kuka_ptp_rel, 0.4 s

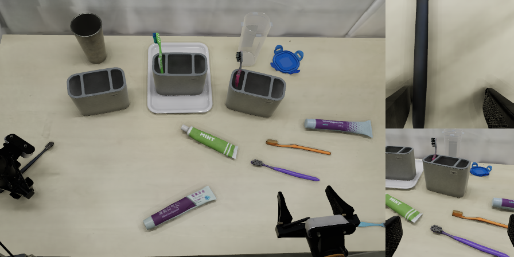R joints 7 0 0 -5 21 2, 177 -277 189, 95 13 -29, 15 -99 4, 99. L joints 25 106 -41 0 33 59, 228 409 14, -2 -1 -100, -55 -84 2, 65. Camera 0 -8 879, 43 -3 -90, 2 -100 5

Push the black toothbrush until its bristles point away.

L: PTP_REL {A1 -10.75, A2 -4.38, A3 7.17, A4 -1.01, A5 -2.62, A6 -26.39}
L: GRIP(64.7)
